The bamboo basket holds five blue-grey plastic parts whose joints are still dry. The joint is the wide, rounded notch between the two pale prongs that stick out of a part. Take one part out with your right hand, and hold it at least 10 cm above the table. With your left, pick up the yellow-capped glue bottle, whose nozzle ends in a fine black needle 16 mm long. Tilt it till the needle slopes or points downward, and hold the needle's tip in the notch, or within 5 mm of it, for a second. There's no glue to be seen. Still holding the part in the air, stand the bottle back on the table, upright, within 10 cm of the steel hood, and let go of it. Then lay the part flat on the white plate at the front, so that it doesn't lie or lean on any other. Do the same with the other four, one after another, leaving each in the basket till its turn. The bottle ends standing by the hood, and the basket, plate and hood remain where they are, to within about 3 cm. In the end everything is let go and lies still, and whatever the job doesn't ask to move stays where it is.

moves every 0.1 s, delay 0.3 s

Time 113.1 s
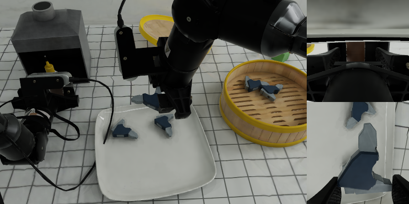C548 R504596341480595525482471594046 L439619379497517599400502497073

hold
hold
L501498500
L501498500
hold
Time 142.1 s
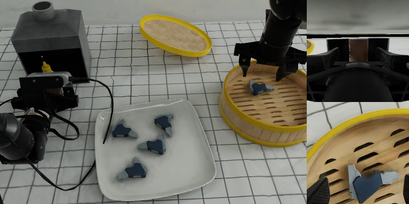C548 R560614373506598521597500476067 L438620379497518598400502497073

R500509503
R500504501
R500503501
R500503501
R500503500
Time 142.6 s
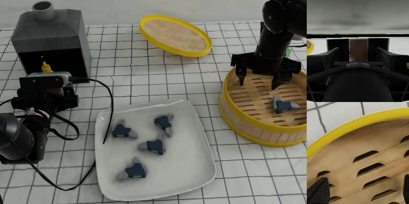C548 R560621375506598520597499476067 L438620379497518598400502497073

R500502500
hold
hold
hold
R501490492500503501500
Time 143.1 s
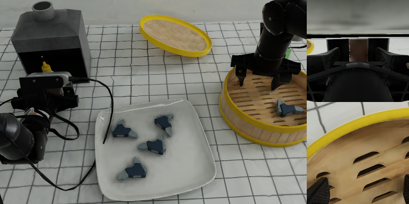C548 R560622375506598521597499477067 L438620379497518598400502497073

R503479484500506503500
R505475479499521508494
R506474478499534512494
R507480477497545516500
R507485476496548517500
R507487477495549517500
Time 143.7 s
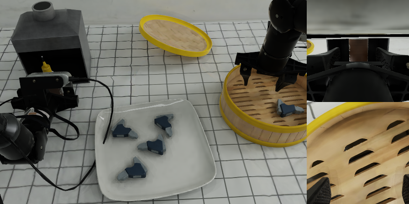C548 R562618371505598520594503465064 L438620379497518598400502497073

R506487477494550516500
R506487477493550516500
R505487477492550515500
R505487477492549514500
R505487477492547514500
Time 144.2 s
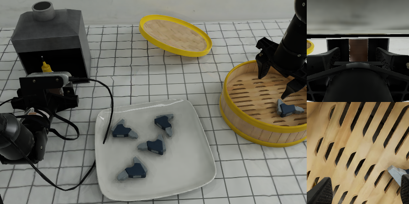C548 R565612365497599516550515415062 L438620379497518598400502497073

R503489481493538511500
R502491484494530509500
R499493489495517506500
R498495491497508504500
R497495493498503502500
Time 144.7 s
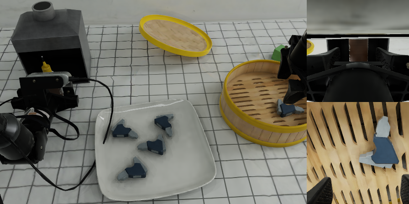C548 R568608360490599512488511401062 L438620379497518598400502497073

R497495494
R497495495
R497495495
R497497496
R498498497
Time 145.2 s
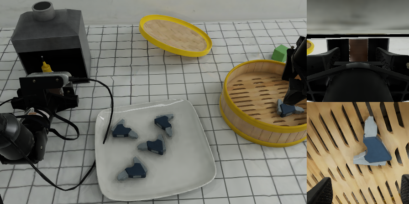C548 R568608359489599511477509403062 L438620379497518598400502497073

R498499498
hold
hold
hold
hold
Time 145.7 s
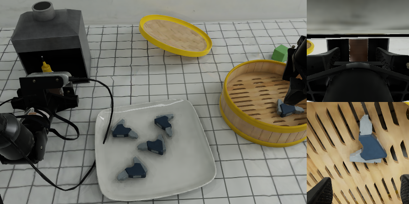C548 R568607358488599510476507403062 L438620379497518598400502497073

R502513500496500499500
R504526499493500499500
R503533499493500499500
R502534501494500499500
R501530502497500499500
R500528503
R500521504
R500514504
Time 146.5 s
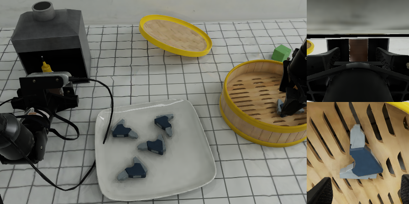C548 R568615357489599503476500403062 L438620379497518598400502497073

R501508503
R501506502
R500506502
R500506502
R500506502
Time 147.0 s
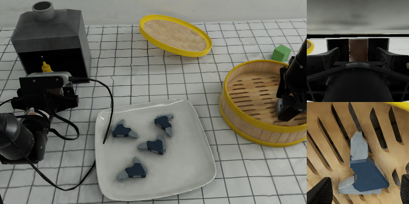C548 R568619357489599503476500403062 L438620379497518598400502497073

R501504501
R500502501
hold
hold
hold
hold
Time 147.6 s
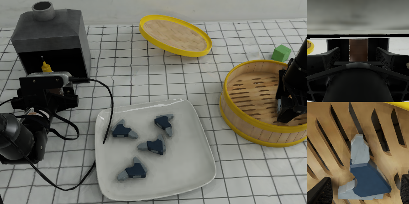C548 R568621357489599502476500403062 L438620379497518598400502497073

R500500500500500500468
R500500500500500500468
R500500500500500500481
R500500500500500500484
R500500500500500500484
R500500500500500500484
R500487500501500500490
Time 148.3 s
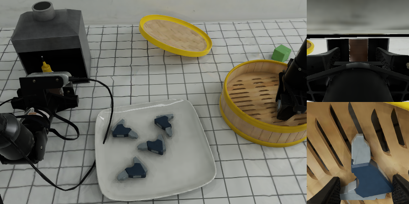C548 R568621357489599502476499403046 L438620379497518598400502497073

R501474500502500500490
R496460501508492500490
R490448500512485500490
R482441500518473500490
R476440498521466498490
R478450497520468497490
R482460498517474498490
R490476500510485499490
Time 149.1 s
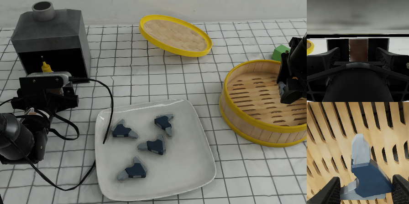C548 R565606357487598514494513401046 L438620379497518598400502497073

R496487500505493499490
R498493500503498500490
R498494500
R498494500
R499494500
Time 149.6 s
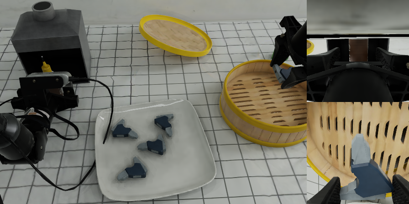C548 R560595356484596524521527406046 L438620379497518598400502497073

R499494500
R500497500
hold
hold
hold
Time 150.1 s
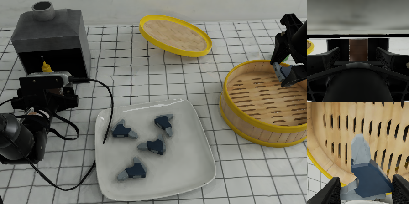C548 R560594356483595526521529407046 L438620379497518598400502497073

hold
R490499499501494499490 L500500500500500500460
R479497498502487498490 L500500500500500500460
R462496497505477497490 L500500500500500500460
R451494498507471496490 L500500500500500500478
R443493499509466495490 L500500500500500500485
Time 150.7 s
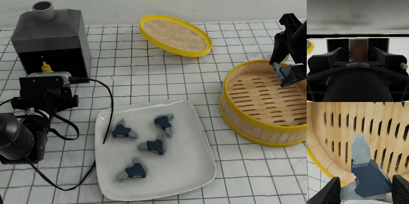C548 R558594355483595526525530408046 L438620379497518598400502497051

R439493499510464495490 L500500500500500500485
R438495499511464495490 L501486498501501502485
R438496499511464496490 L502472496501502503490
R438496499512465496490 L509460495503507518490
R437496499513465496490 L515453495506513531490
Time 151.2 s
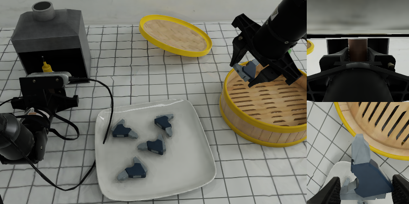C548 R538591352476593527562536430046 L438620379497518598400502497035

R436496498514466496490 L522453495509517543490
R436496498515467497490 L526454494511518548490
R440496499514470497490 L528456494513517551490
R445496500514472498490 L529456493514517551490
R457497501511478499490 L530458493516516551490
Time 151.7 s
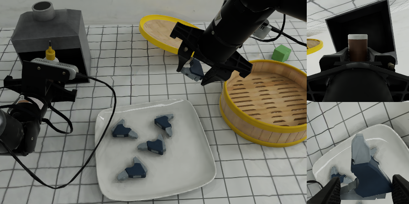C548 R514590349466590528588541475046 L443605377504514599405471508035

R467498501509484499490 L532459493517516551490
R481499502505491500490 L534462493519515550490
R490500503503496500490 L535462492520514550490
R496501503 L536463493522513549490
R497500504 L536462493524512549490
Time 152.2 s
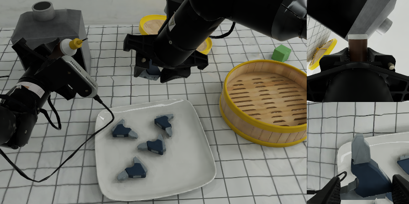C548 R496589347458586529591540512046 L455592373522505597450415516035

R497501503 L536462494526511547490
R497501503 L536463494527511545490
R498501502 L529468495523509537490
R498500502 L523473496519506529490
L514482498512504517490
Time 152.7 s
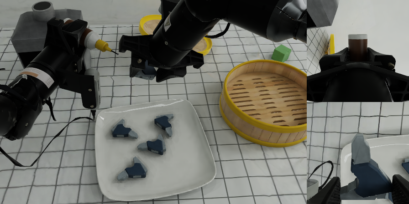C548 R495589348458586529591540515046 L468582370539500592517402493035

L507488500507502508490
L503491501504501503490
L502492501503501501490
L502492501503501501490
L501491501
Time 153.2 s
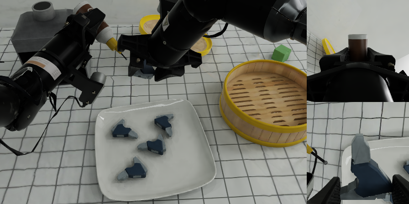C548 R494589348457586529590540515046 L473577370546498589544414475035

L501493501
L500495501
L500497500
L500498500
hold
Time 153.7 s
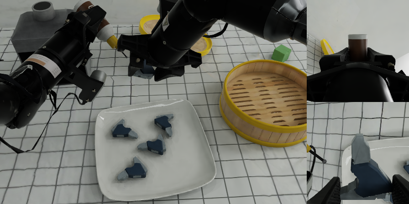C548 R494589348457586529590540515046 L474576370547497588545415473035

hold
L506505497
L512511494
L515514491
L514517491
L508516494
L503514498497499499490
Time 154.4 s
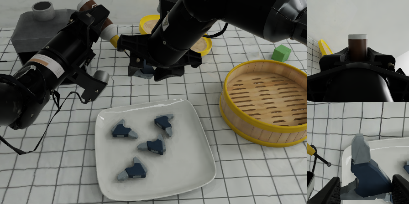C548 R494589348457586529590540515046 L476575369548495588545416470035

L500512500497499499490
L499511501497499499490
L500512500497499499490
L500512500497499499490
L500510500
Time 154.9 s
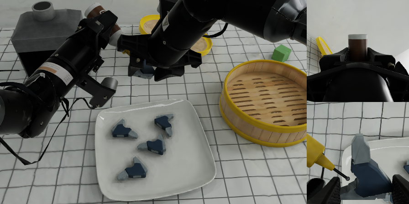C548 R494589348457586529590540515046 L479576367548494588545416470035

L500506500
hold
hold
hold
hold
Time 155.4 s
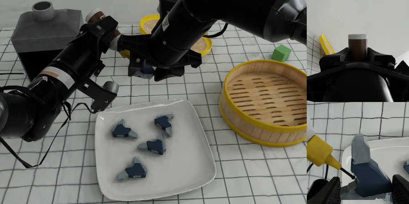C548 R494589348457586529590540515046 L479579367547496588545415472035

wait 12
L491494507
L482488513499500498490
L474494515491498486490
L467504514484495476490
L465517511478493465490
L464524510476491460490
R502501498501496498490 L463530509475489456490
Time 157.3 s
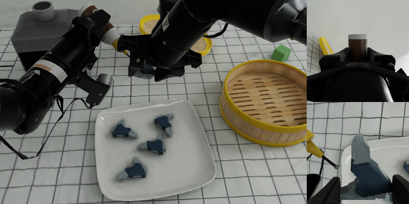C548 R494589348457586529590540515046 L475577369546495589538411476035

R504502496503493496490 L462531509475488454490
R507504492505487492490 L462532509477487453490
R510505489506483490490 L462532508479486452490
R513504487507478487490 L463533508481486452490
R515504486508476486490 L464534508482485452490
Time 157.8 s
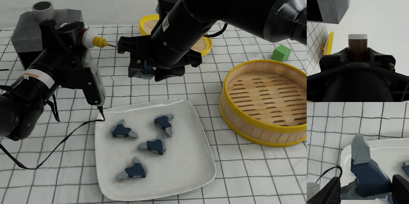C548 R494589348458586529591538520046 L464585372533501594484401506035

R516504485509474485490 L466534508484484451490
R516505485509473485490 L467535508485484451490
R516505485508472485490 L468536509487483451490
R516505485507472486490 L469536510488482451490
R517505484507472486490 L472531509491483456490
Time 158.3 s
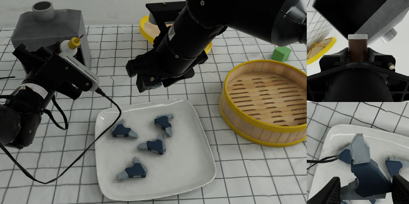C548 R499592344464590525584520550046 L453596375516508598425436518035

R517505484507472486490 L475527508494485462490
R516505484507472486490 L481523506496489474490
R516505485506472487490 L486520505498492483490
R516505485506471487490 L491517504500496492490
R517506484505471487490 L494515504502497496490
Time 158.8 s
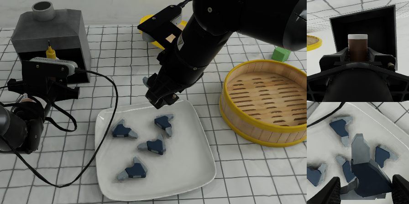C548 R505594339471593521560501580046 L442609378501517598400491503035

R517505484505471488490 L495514504502498498490
R516505484504472488490 L495513504
R515504486503475489490 L496506504
R513504488503478490490 L497500503
R511503490502483493490 L497499502
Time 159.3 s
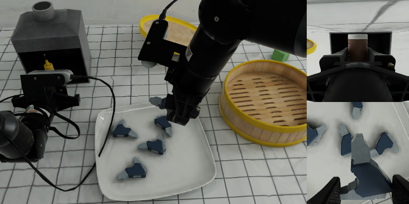C548 R511596334478596518523487596046 L440619378498520598400502498035

R510502492501487495490 L497499502
R507501494501493497490 L497499502
R506500496500497498490 L497499502
R505500497 L497499502501500500540
R504499497 L497499501500500500540
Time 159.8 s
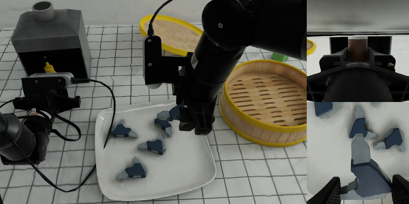C548 R514597332483597516496483598046 L440620379498518598400502498035

R504499497 L497500501500500500531
R504499497 L499501500500500500511
R504500498
R503500499 L501502499
R501500499 L501502499
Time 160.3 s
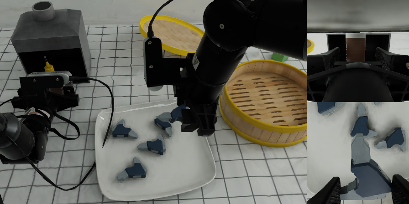C548 R514597331483597516494483598046 L439619379497517598400503497073

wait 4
R502515499497500496490
R503530497494499493490
R505551494489499489490
R506568492485500486490
R506565493486500487490
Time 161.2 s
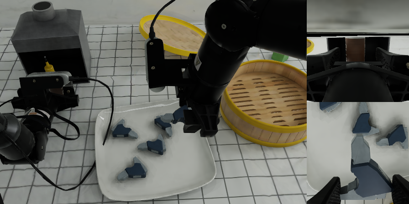C548 R515598331485598515494484599046 L439619379497517599400503497073

R505555494489500490490
R503540498494500494490
R501532500497500497490
R500522501
R499514502
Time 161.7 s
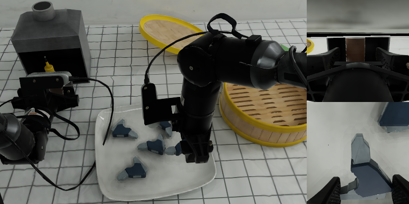C548 R517619328500600500492500600046 L439619379497517599400503497073

R499509502
R499506502
R499506502
R499506502
R499506502
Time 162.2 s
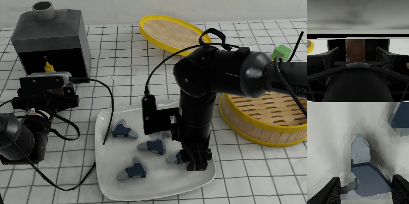C548 R518624328502600497492503600046 L439619379497517598400503497073

R500504501
hold
hold
hold
R500500500500500500514
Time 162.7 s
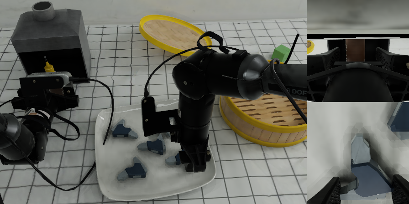C548 R518626328502600497492503600046 L439619379497517598400503497073

R500500500500500500514
R500500500500500500511
hold
hold
hold
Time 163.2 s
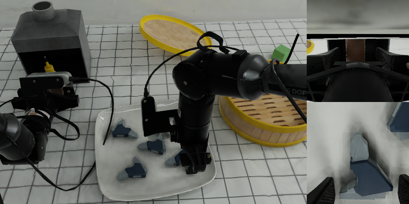C548 R518626328502600498492503600058 L439619379497517598400503497073

hold
R501487500500500501500 L501497488499500500500
R501473500502500502500 L501495477
R515460498503499503500 L501487462498500500500
R529449496503499503500 L501475456
R545447494504500503500 L501471462
R555450493504501503500 L500473471
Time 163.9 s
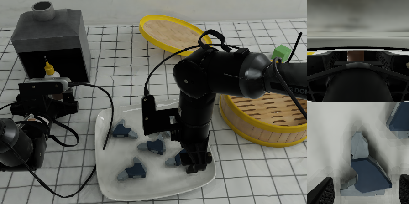C548 R518623328501600499491502600059 L439621374497520598400503496073

R548460493504501503500 L500480485
R538469494504501503500 L500487494
R521481495 L500491500
R510490496 L499492501
R503494497 L500492501
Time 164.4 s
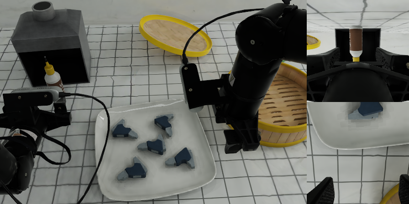C548 R535605327496600505491495599059 L439614361497521598400503496073

R501496498 L500493501
R501495498 L500495501
R501495498 L499497501
R501496499 L500498500
R501497499
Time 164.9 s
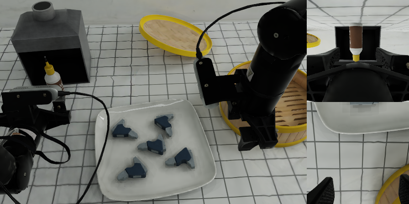C548 R538602326496600507491493599059 L439612361497520598400503496073

hold
hold
hold
hold
hold
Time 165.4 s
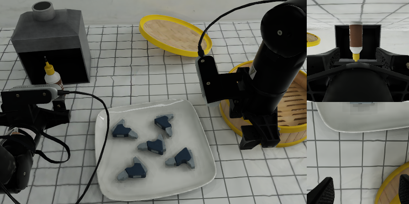C548 R539601326496600507492493599059 L439612361497519598400503497073

hold
hold
hold
hold
hold
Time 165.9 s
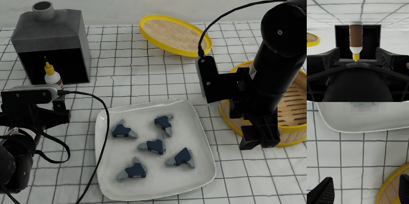C548 R539601326495600507492493599059 L439612361497519598400503497073

hold
hold
hold
hold
hold
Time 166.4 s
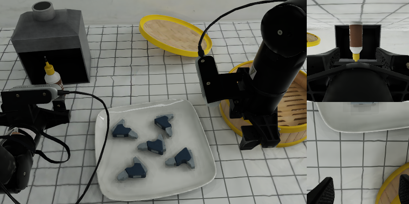C548 R539601326495600507492493599059 L439612361497519598400503497073

done
